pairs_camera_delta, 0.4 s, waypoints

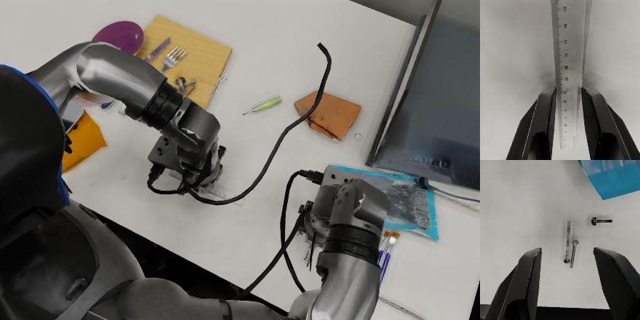R 123 125 713, -1 35 94, 94 33 -11, 40. L -64 42 777, -1 35 94, 44 -84 32, 19. Camera 756, 0 -35 -94

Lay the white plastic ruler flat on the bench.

R: position x=+1 y=+1 z=+5 rotation rx=+0.0 ry=+0.0 rz=+0.0 grip=-23 | L: position x=+0 y=+0 z=+0 grip=-5
